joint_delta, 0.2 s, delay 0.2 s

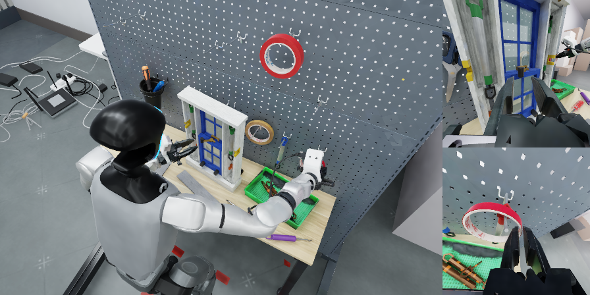R joints -55 -62 37 43 53 9 1, 434 -361 220, 90 -18 -40, -4 -94 35, 7. L joints -19 31 -29 14 -31 -38 -13, 310 72 207, 79 -58 18, -59 -81 -1, 29. Camera -223 -360 1014, 55 32 -77, 51 -86 0

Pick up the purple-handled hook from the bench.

R500497495503498503495512 L503503502496491497495501
